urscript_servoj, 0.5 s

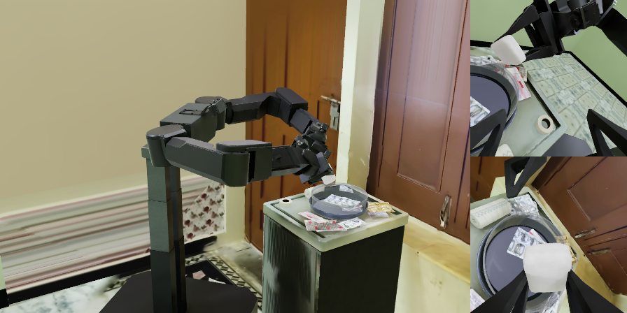R joints -100 39 106 -104 -52 11 17, 594 -21 141, 44 74 -51, 78 -4 62, 39. L joints 86 -53 -99 100 112 -37 -21, 513 82 150, 0 -97 -23, -88 -11 46, 89. Torso joints 140. Base. Camera 791 -1680 804, -28 90 -34, 96 29 0
servoj([-1.7441, 0.6807, 1.8456, -1.8218, -0.9155, 0.1866, 0.3008]) # right
rq_move(156) # right
servoj([1.5086, -0.9278, -1.7273, 1.7388, 1.9475, -0.6486, -0.3721]) # left
rq_move(27) # left
set_torso([0.140])
set_base([0.000, 0.000, 0.0000])

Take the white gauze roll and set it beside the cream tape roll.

servoj([-1.6615, 0.7543, 1.8267, -1.8523, -0.6672, 0.1526, 0.0046]) # right
rq_move(169) # right
servoj([1.4104, -0.8270, -1.6925, 1.5988, 1.9966, -0.7907, -0.2869]) # left
rq_move(24) # left
set_base([0.000, 0.000, -0.0004])
